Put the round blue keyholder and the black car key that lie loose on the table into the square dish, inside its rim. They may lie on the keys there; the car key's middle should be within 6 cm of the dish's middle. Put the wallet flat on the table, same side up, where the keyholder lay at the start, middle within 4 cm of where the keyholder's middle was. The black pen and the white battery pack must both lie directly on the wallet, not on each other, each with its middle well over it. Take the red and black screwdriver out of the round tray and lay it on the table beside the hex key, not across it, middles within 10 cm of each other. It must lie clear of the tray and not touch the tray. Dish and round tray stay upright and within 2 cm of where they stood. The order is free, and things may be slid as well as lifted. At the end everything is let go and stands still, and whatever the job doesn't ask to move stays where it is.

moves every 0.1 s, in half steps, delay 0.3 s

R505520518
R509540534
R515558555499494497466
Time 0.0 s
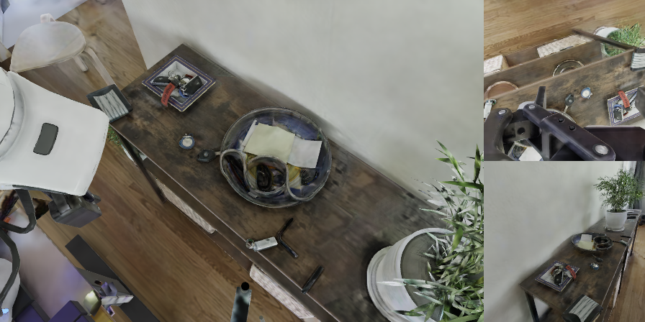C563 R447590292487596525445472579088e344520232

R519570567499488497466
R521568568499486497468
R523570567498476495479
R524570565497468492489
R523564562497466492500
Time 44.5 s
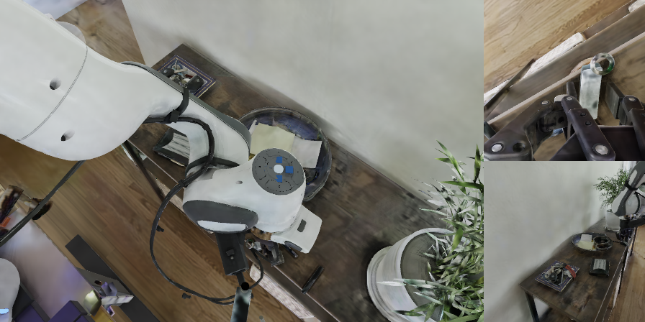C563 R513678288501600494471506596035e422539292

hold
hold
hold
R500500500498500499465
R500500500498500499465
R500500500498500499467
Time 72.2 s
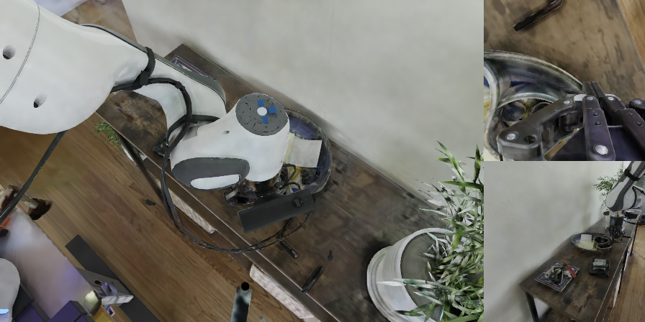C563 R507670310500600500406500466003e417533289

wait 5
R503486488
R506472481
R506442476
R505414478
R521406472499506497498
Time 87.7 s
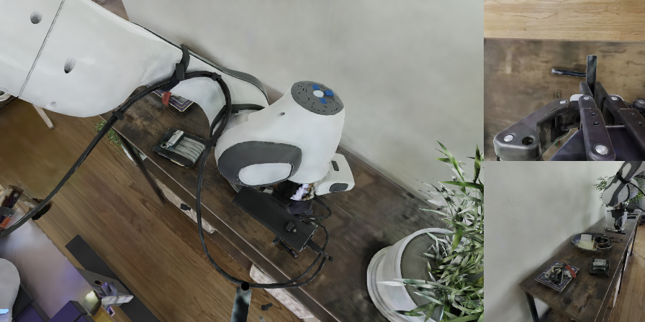C563 R522662293499597477423514563009e419540297

R432488547500498500491
R424488554500496500491
R439488541
R435488544500498500491
R434490547500496500491
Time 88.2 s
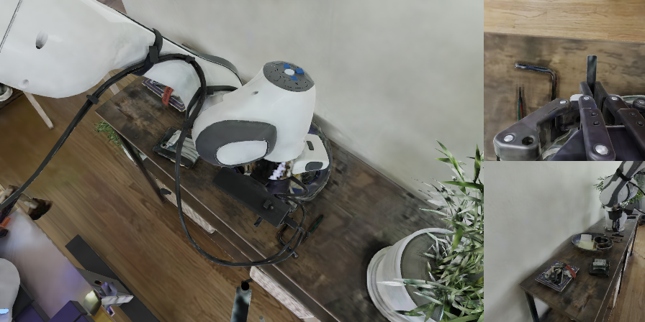C563 R512662302497597477420512559009e414536299

R426490555500496500491
R441490540
R438490543501498498491
R435490544501496498491
R427490553500496500491
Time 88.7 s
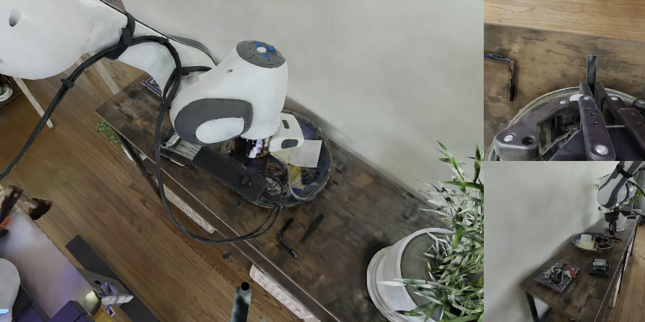C563 R502661313496598479417508556009e409532299

R441490540
R439490541499498497491
R436490542500496500491
R428490551500496500491
R442490538
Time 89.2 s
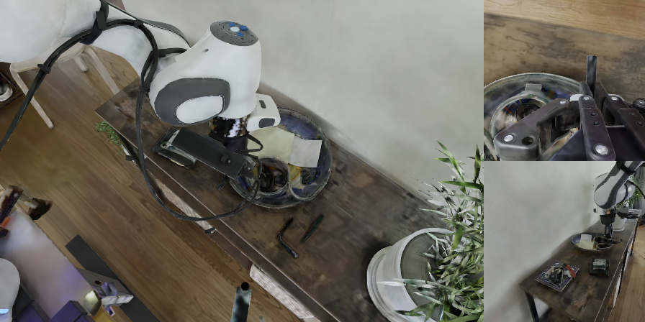C563 R492661324495598481415506552009e404529299

R439490539498498499491
R436492542498496499491
R428492550500496500491
R441492535
R440496537500498500491
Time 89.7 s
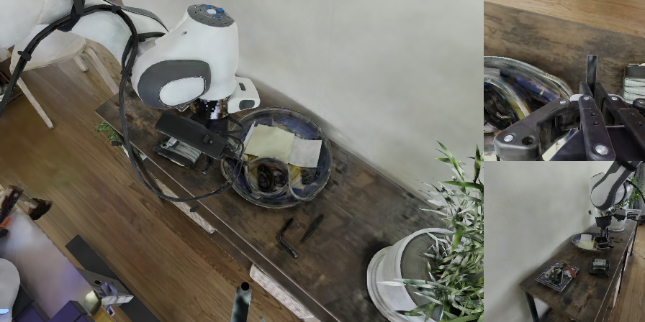C563 R482661334493598482412503548009e401528300

R440502537500498500491
R439506539499498502491
R446506533
R457516523
R468524514498504499491
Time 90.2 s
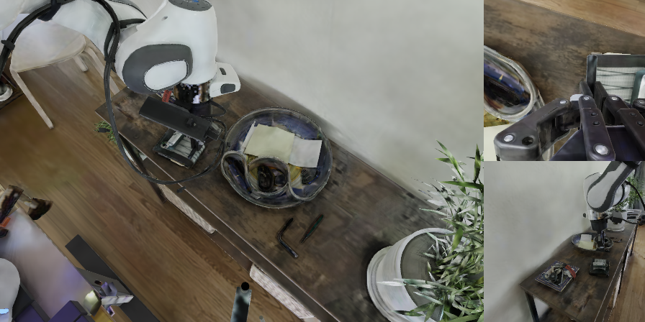C563 R472662343492598483410500543009e398527301

R476530509
R482532507
R486530507
R489528504500506496491
R492526503500506496491
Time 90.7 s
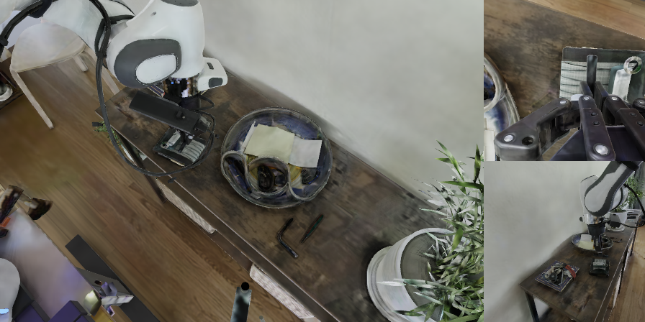C563 R466665348491598483409499541009e397527302

R493526501500506496491
R493526501499506497491
R493524501499506497491
R496518500
R497512501
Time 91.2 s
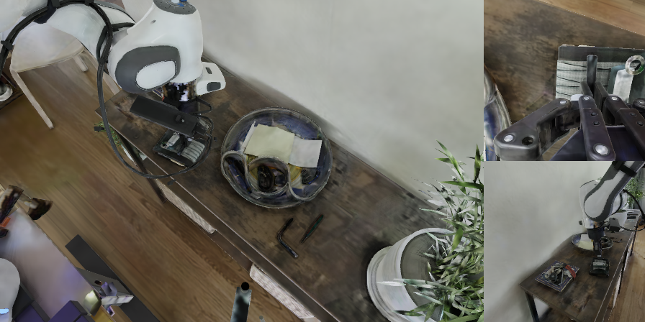C563 R465669349491598483409499541009e398529304

R497508501
R497506501
R497506501
R497506501
R496506500
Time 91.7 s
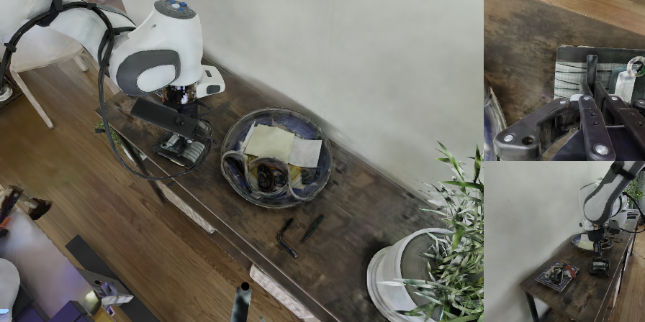C563 R465670349491598483409499541009e398530305

R496504498
R496502498
R496502498
R496502498
R496502498
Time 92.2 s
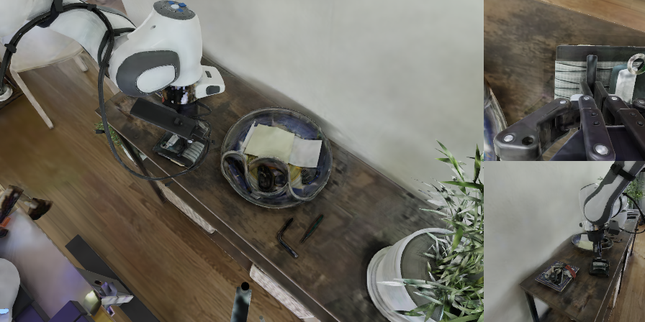C563 R465671349492598483410500543009e398530305

R496502498
R496502498
R496502498
R496502498
R496502498
R496502498500498500514
R496502498500498500512
R496502498500498500512
hold
R506494501
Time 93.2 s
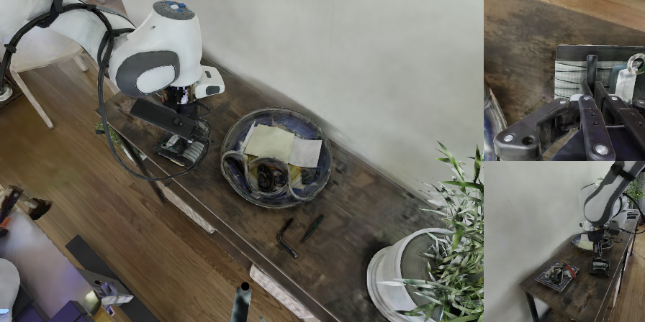C563 R465671349492598483410500543013e398530305

R509492500
R509492500
R509494500
R509494500
R507494499
R503496499
R501470498
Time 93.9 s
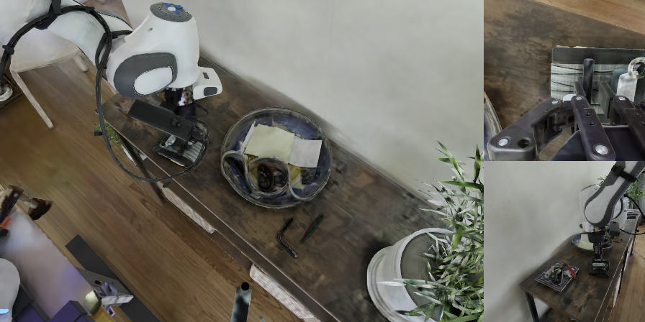C563 R464672349492598483410500543021e398530305

R498442499
R497400497497498501540
R492366494497500501540
R487352494497500501540
R483352493497502501540
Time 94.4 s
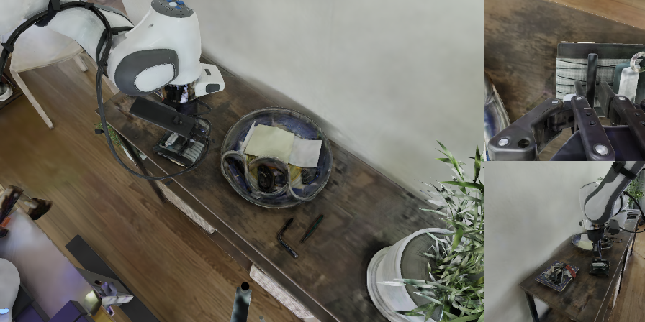C563 R466668350493598484410500543022e397528303

R482380492497502503540
R482406492497502503536
R484448491497502503526
R488476493495500502517
R488494493493500501507
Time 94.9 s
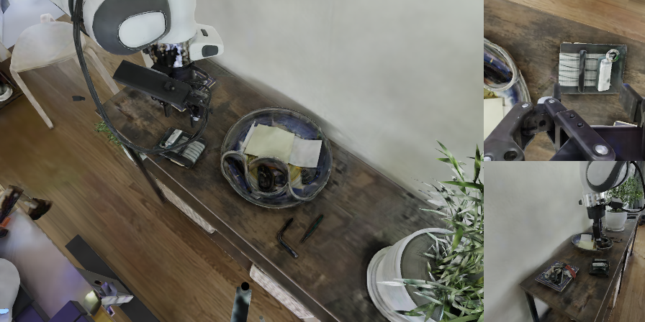C563 R466643350493599485409500542067e392520293

R489502495493500501500
R488502497
R490502498
R493502497
hold
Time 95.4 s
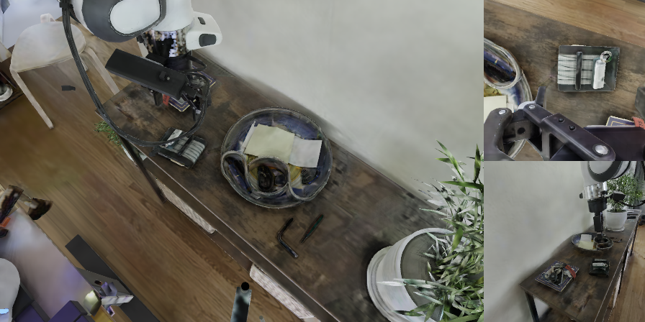C563 R465638349492599485409500542088e390518289

hold
hold
hold
hold
hold
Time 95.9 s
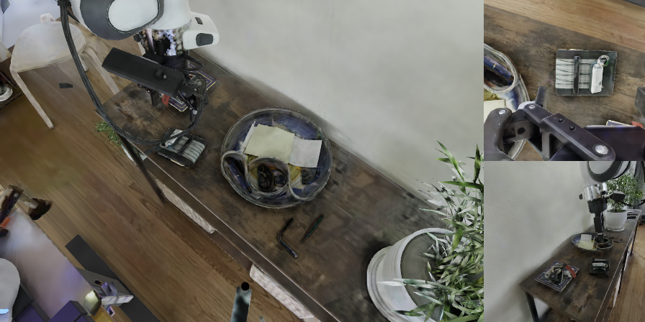C563 R464639349492598483409500543088e390518290

hold
hold
hold
hold
hold
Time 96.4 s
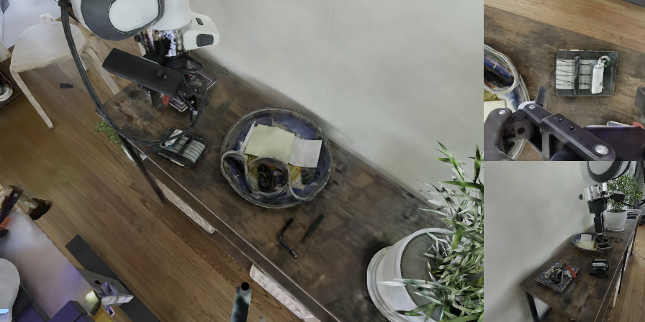C563 R464639349492598482410500543088e390518290

hold
hold
hold
hold
hold
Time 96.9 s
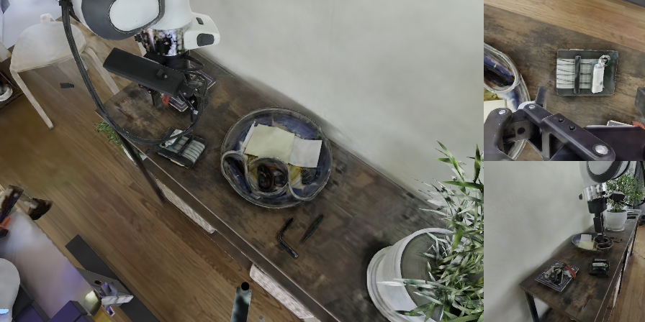C563 R464639349492598482410500543088e390519290

hold
hold
hold
hold
hold
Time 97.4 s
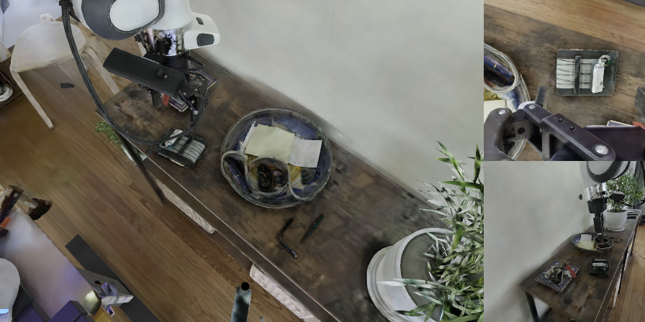C563 R464639349492598482410500543088e390519290

done
